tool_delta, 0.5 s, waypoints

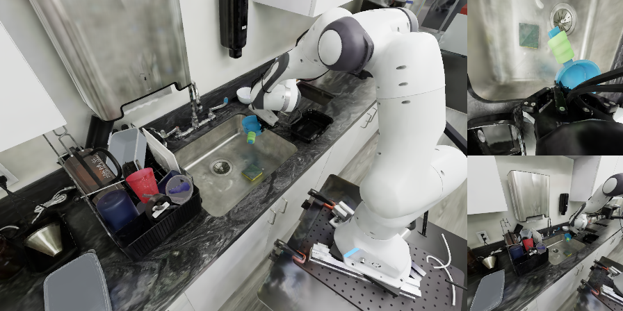R 142 761 892, -18 98 11, -72 -21 66, 5. Camera 782, 0 73 68, 100 0 0

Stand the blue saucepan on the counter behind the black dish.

R447486453498489546496
